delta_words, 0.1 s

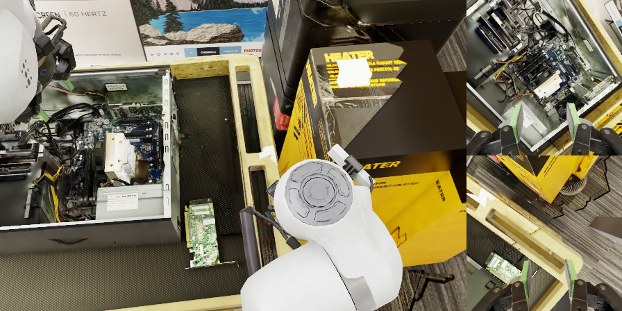R 120 732 223, 10 97 22, 69 9 -72, 47. L -302 590 389, -11 97 19, 54 -10 84, 59. Camera 957, 0 90 43, 100 0 0

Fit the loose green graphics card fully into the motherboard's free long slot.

R left 40 down 23 near 6 tipnear 3 cw 8 tipleft 3 close 4 L right 2 up 1 away 26 tipnear 2 ccw 7 tipright 2 open 1
